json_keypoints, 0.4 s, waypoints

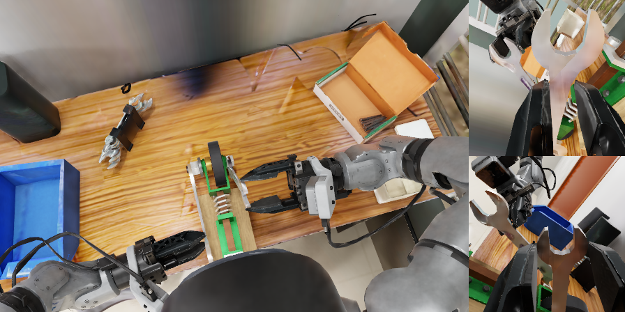R 199 -40 157, 4 100 0, 83 -4 56, 39. L 159 50 104, 11 -99 -5, -47 0 -88, 20. Camera 87 15 698, 30 -8 -95, -27 -96 0
{"right": {"points": [193.6, -159.7, 156.1, 174.2, -38.6, 140.2, 223.5, -41.0, 173.1]}, "left": {"points": [145.9, 169.3, 110.6, 149.2, 50.1, 86.5, 167.8, 50.1, 121.5]}}

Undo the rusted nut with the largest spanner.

{"right": {"points": [198.9, -159.1, 157.0, 200.3, -38.9, 150.9, 217.1, -40.2, 161.6]}, "left": {"points": [140.5, 170.6, 128.7, 143.7, 50.9, 116.0, 154.3, 51.1, 133.0]}}
